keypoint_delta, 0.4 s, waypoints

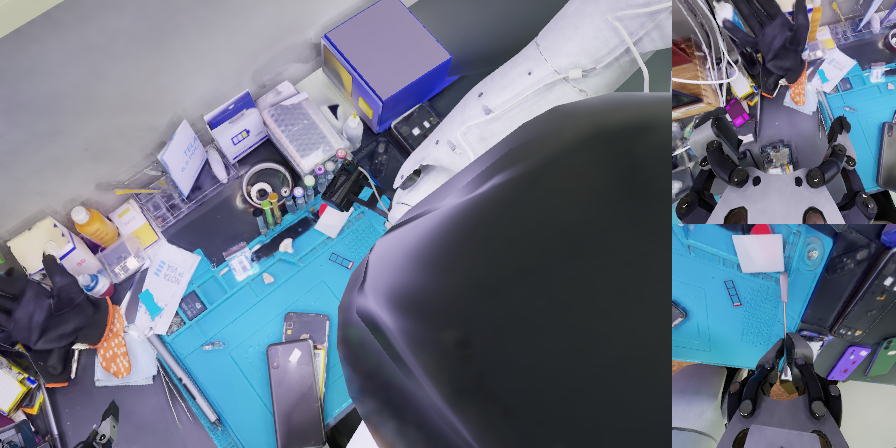R 98 817 261, -8 98 20, 53 -13 84, 2. L -350 749 -32, -34 59 73, 91 3 41, 120. Camera 906, 0 95 30, 100 0 0

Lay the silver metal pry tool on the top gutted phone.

R546531629488497499492502485
